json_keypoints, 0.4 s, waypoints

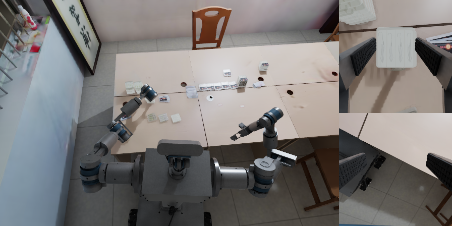R 341 -411 195, 22 4 -97, 57 -82 9, 93. L 719 215 54, 44 2 -90, 5 -100 0, 65. Camera -183 37 1388, 49 0 -87, 4 -100 2
{"right": {"points": [314.4, -415.6, 312.3, 309.3, -364.2, 190.1, 373.2, -456.8, 200.8]}, "left": {"points": [666.3, 212.2, 161.9, 720.7, 172.3, 54.0, 716.7, 257.1, 54.0]}}

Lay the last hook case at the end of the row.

{"right": {"points": [316.5, -413.2, 314.2, 311.5, -361.7, 192.1, 375.5, -454.3, 202.8]}, "left": {"points": [664.7, 208.3, 162.0, 718.3, 170.9, 53.8, 715.4, 250.4, 54.1]}}
